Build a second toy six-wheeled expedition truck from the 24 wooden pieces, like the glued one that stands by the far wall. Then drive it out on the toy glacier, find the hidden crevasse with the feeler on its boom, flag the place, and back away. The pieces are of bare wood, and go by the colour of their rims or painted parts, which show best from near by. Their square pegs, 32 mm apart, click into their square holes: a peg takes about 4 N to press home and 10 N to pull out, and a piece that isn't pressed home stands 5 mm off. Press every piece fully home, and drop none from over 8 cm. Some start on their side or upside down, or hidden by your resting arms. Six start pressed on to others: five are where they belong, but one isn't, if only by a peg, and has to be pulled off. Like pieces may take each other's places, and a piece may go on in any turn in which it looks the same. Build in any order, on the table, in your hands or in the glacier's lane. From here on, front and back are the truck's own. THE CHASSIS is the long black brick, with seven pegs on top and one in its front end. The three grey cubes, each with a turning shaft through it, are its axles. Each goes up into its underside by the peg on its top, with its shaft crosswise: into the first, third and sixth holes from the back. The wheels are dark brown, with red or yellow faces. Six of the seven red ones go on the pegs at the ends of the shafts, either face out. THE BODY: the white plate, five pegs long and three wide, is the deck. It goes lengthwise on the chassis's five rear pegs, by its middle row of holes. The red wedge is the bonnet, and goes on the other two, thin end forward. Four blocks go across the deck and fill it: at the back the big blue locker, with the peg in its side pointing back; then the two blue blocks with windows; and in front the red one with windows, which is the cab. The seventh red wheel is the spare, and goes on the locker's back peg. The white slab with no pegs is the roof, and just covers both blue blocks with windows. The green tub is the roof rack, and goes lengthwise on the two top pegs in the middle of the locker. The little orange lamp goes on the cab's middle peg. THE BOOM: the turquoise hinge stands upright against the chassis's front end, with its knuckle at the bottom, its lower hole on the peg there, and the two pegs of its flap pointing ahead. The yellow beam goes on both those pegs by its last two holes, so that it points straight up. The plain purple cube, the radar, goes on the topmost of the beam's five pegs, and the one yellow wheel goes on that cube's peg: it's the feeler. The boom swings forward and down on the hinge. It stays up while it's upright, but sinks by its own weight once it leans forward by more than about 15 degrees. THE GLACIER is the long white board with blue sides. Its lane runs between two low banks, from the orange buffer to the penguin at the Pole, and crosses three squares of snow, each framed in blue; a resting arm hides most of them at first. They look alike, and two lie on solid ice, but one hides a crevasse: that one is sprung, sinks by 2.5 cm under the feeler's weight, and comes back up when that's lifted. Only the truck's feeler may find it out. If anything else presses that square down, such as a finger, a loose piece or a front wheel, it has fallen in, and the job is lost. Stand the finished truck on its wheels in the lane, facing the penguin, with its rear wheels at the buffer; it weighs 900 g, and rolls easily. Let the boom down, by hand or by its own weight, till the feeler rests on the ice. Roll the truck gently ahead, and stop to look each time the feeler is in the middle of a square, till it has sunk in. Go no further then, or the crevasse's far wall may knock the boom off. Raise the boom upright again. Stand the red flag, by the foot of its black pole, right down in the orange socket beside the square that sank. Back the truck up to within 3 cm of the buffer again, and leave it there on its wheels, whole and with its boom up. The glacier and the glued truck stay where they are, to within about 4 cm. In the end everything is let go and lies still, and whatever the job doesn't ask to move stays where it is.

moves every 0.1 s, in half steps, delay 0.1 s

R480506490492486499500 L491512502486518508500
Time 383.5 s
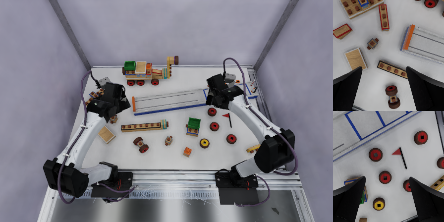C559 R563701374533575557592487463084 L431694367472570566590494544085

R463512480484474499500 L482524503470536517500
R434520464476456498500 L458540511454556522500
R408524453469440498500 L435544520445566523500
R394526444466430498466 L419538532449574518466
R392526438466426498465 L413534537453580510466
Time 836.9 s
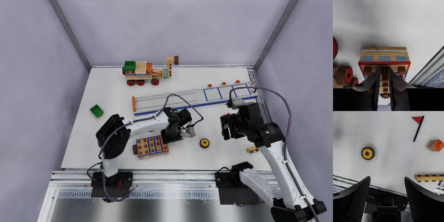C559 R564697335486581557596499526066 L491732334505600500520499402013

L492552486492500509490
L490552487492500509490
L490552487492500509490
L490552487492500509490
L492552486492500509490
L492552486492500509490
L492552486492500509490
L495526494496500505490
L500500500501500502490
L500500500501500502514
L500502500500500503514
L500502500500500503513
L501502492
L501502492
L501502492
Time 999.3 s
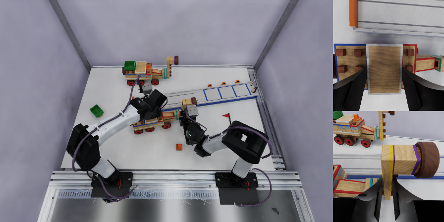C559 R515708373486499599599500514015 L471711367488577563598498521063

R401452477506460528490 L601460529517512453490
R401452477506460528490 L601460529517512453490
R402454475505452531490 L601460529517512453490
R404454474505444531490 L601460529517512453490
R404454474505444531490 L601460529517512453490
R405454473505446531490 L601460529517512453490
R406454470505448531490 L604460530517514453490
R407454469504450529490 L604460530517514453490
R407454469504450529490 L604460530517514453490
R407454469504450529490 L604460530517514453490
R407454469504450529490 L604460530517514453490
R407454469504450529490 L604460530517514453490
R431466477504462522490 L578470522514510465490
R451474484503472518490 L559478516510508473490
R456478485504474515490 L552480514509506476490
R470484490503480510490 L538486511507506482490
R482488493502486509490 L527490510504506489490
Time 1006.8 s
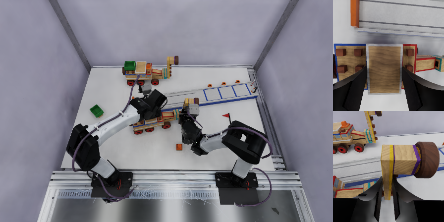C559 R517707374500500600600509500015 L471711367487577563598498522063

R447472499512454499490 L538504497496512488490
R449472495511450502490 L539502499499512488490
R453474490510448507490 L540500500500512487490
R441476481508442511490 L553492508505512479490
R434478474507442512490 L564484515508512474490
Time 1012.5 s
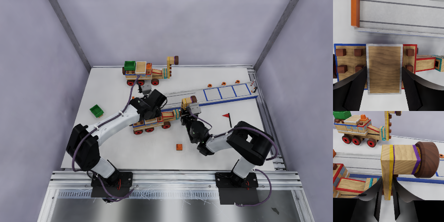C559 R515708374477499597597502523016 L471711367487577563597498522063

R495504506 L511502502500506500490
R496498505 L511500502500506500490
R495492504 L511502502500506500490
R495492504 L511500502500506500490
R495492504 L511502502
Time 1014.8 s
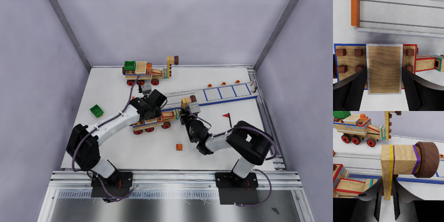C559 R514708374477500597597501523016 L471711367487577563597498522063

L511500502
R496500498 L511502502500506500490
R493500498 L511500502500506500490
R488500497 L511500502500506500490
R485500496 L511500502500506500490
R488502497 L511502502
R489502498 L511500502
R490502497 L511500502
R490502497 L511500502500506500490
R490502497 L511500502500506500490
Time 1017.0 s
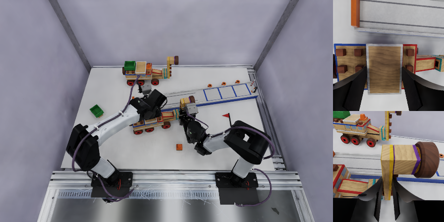C559 R513708374480500598598501520016 L471711367487577563597498522063

R486500495 L507500502
R488500497 L507500502
R488500497 L507500502
R488500497 L508500504
R474494492499488506490 L522494506502500493490
R463486487501482512490 L536488511505502486490
R453480483502476516490 L551480515507504480490
R441474477503470520490 L564474520510506470490
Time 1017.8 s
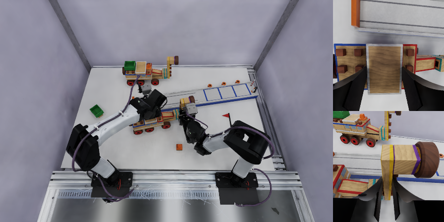C559 R512708374480500598598501520015 L471711367487577562597498522063

R433470473503466525490 L574470522512508466490
R426464470505462526490 L582466526514508462490
R422462468504458529490 L589462526516508458490
R422462468504458529490 L589462526516508458490
R418460466505456531490 L594460530517510455490
R414456464505454531490 L600458531517510453490
R410454462507452532490 L605454531518510450490
R406452460506450535490 L611452532518512447490
R403448460507448537490 L615450534521512445490
R403448460507450537490 L615448534521512445490
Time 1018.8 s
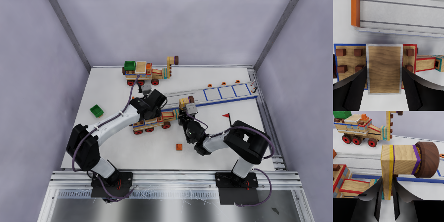C559 R511708373478500598598501522015 L471711367487577562597498522063

R406448460506450535490 L615448534521512445490
R406448460506450535490 L615450534521512445490
R406448460506450535490 L615450534521512445490
R406448460506450535490 L615450534521512445490
R406448460506452535490 L615450534521512445490
R406448460506452535490 L615450534521512445490
R406448460506452535490 L615450534521512445490
R407448462506452535490 L615450534521512445490
R427460469506460528490 L590460528517510455490
R442468476505468524490 L571468522513508463490
R453474480504474519490 L555474517511506472490
R455474479504474519490 L555476517511506472490
R464480485504480515490 L544480512508504477490
R473484487502484513490 L534484509506504481490
R480488490503486510490 L526486508505504484490
R484490492502488509490 L521490505505502486490
R488492494500490507490 L517492503504502489490
R494494495502492506490 L513494500504502492490
R498496497501494504490 L509496498501502494490
R503498498500496503490 L505498496500502497490
R504500499501498502490 L502500496
R504500499 L502500496
R504500499 L502500496
R504500499 L502500496
R504500499 L502500496
R504500499 L502500496
R504500499 L502500496
R504500499 L502500496
R504500499 L502500496
R503500498 L502500496
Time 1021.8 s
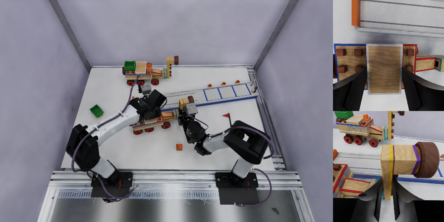C559 R511708373477499597597502523015 L470711367487577563597498522063

L504500495
L503500498
L503500498
L505500496
L500500497499500498490
L499500498500500500490
R502500499500500500515
R502500499500500500515
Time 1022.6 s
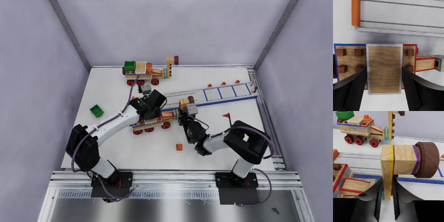C559 R511708373476499597597502524016 L470711367487577563598498522063

R500500500500500500514
R507506502498504497500
R510508503496506495500
R510508503496506495500
R510508503496506495500
R509504496496504495500
R510502487498504497500
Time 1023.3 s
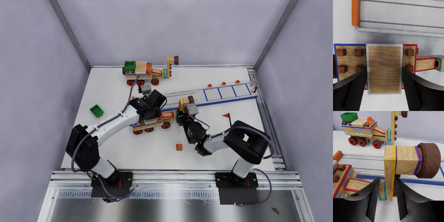C559 R510707373474498597597504526029 L470711367487577563597498522063

R512498476
R515496466
R517498463496504495500
R518500464497504492500
R517506470496504491500
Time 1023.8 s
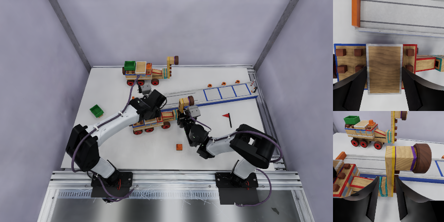C559 R511703368474496597596506526029 L470711367487577563597498522063

R518514474496504491500
R516518478494504489500
R516518481494504489500
R514516482494504489500
R514516482494504489500
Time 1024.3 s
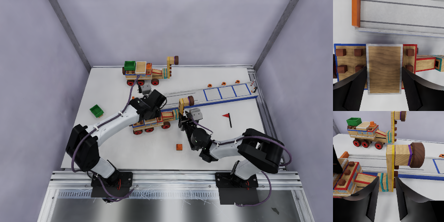C559 R513701363475496597596506526029 L470711367487577563597498522063

R513518483494504489500
R512522489494504489500
R511524494494504489500
R510524497494502489500
R509524498494502489500
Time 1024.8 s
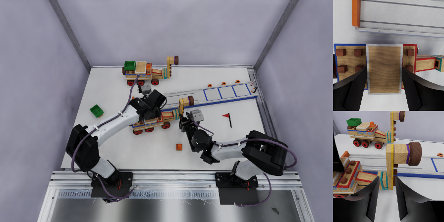C559 R513700361475496597597506525029 L470711367487577563597498522063

R508522497496502491500
R506522498496502491500
R506520498497502492500
R504516499497500492500
R502512499
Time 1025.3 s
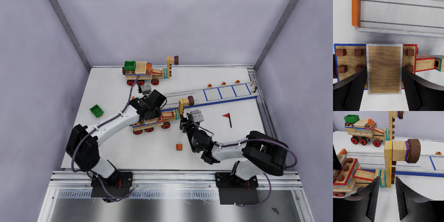C559 R514702361476498597597504524029 L470711367487577563597498522063

R500508500
hold
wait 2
R509492481 L499482498
R518486464 L499466498
R518484467 L499466498
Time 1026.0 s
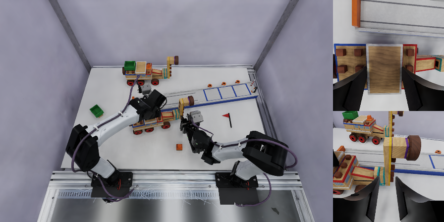C559 R515703360475500597597502525029 L470711367487577563597498522063

R522476469 L501448502
R522482476 L505436504
R523490473 L508426507
R520490480 L511428512508504494490
R514494489 L517424520513504490490
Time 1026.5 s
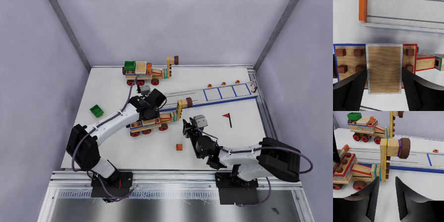C559 R517700353474499597596503526029 L468710364482580557597504524063

R510500497 L522420526516502488490
R507504500 L524414529518502487490
R504502499 L525412534522502486490
R504500499 L527408537525502484490
R504498499 L528404541530502483490
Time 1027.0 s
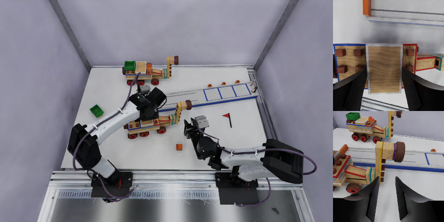C559 R519700352475499597597502525029 L466709361480583552597509523063

L531402545530500483490
L531406549533500481490
L534408552533500481490
L532414551535500479490
L532414551535500479490
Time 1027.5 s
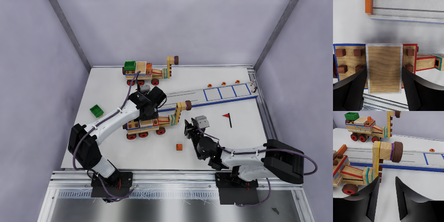C559 R519699352476499597597502524029 L466707360480584550597510522063

L532414551535500479490
L532414551535500479490
L531418549533500481490
L528426544531498482490
L520440537526498485490
L510456527520498490490
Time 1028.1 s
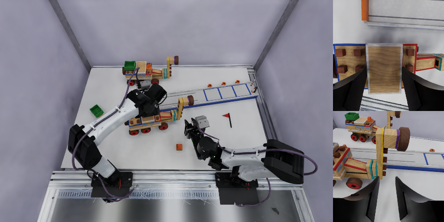C559 R519699352476499597597502524029 L469701364484581556598504522063

L503472518514498495490
L502486509508498497490
L504496505
L502500503
L502500503
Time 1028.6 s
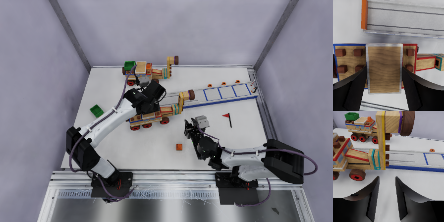C559 R519699352476499597597502524029 L469697366486578562597500523063

L502500503
L504500502
hold
hold
hold
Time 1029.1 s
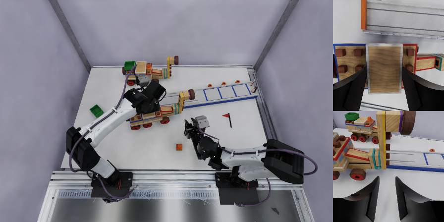C559 R519699352476499597597502524029 L470697366486577562597499523063

L514498515500502500490
L527494533499504498490
L536494558497506500490
L540508577494508502490
L530524570491508504490
L519534573488510504490
L515532574487512502490
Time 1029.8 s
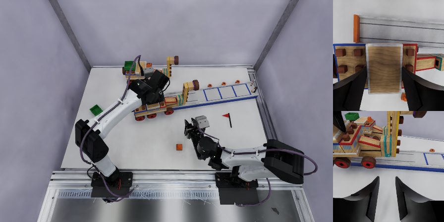C559 R519699352476499597597502524029 L475693378488575565598498521063

L516524568489512498490
L511522569490510497490
L507526560490510497490
L508528554490512497490
L507530547490512497490
